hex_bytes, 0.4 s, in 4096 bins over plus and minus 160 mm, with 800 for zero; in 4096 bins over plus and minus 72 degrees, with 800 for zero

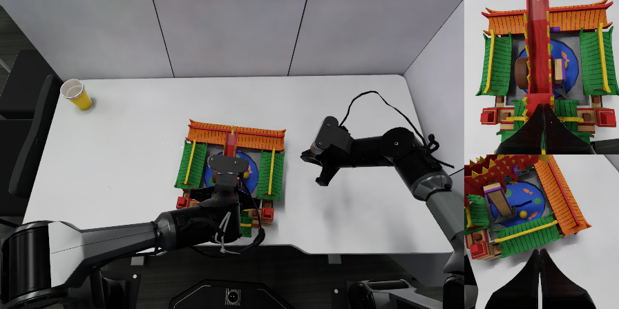R 164 645 294, -58 76 29, 44 -1 90, 0. L -26 668 219, -1 87 50, 99 8 -13, 0. Camera 852, -2 91 42, 100 2 0

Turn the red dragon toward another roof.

800800800800800800FFF7FF8087FF800800800FFF
